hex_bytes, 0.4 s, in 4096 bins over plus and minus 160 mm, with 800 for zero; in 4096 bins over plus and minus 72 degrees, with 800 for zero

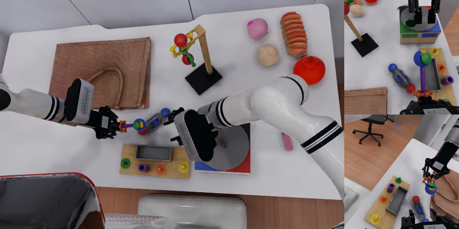R -148 657 140, -70 71 0, -34 -34 88, 37. L -317 704 167, 42 90 -3, -6 -1 -100, 9. Camera 831, -21 94 26, 98 22 0

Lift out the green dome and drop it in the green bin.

8F18CC89C76B8E484A4B4800800800800800800FFF
